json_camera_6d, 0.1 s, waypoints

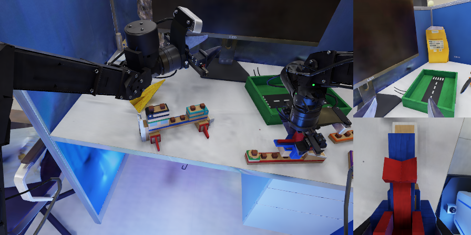R 321 70 590, 22 67 70, 5 71 -70, 58. L 82 -182 541, 85 -42 32, 52 70 -49, 53. Camera 536, 3 -71 -71
{"right": {"position": [0.321, 0.070, 0.590], "rotation": [0.973, -0.192, -0.127, 0.049, 0.713, -0.699], "gripper": 0.058}, "left": {"position": [0.082, -0.182, 0.541], "rotation": [0.018, -0.582, -0.813, 0.524, 0.698, -0.488], "gripper": 0.053}}

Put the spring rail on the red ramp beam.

{"right": {"position": [0.328, 0.074, 0.596], "rotation": [0.970, -0.195, -0.149, 0.040, 0.723, -0.690], "gripper": 0.017}, "left": {"position": [0.082, -0.182, 0.541], "rotation": [0.018, -0.585, -0.811, 0.522, 0.697, -0.492], "gripper": 0.054}}
